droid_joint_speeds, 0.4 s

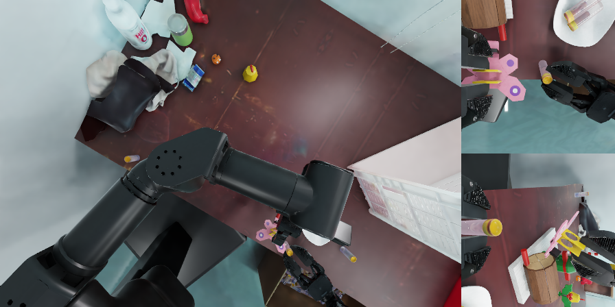R joints -52 -74 94 -84 -50 -38 59, 318 -229 51, -7 91 -40, 100 8 1, 21. L joints -84 10 -73 -74 84 89 -27, 344 -91 154, -43 -44 -78, -77 -27 58, 18. Camera 406 224 778, -4 -4 -100, 77 -63 0

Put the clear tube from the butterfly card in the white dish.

[-0.12, -0.13, -0.04, -0.21, 0.02, 0.17, 0.05, 0.88, 0.00, 0.00, 0.00, 0.00, 0.00, 0.00, 0.00, 0.84]
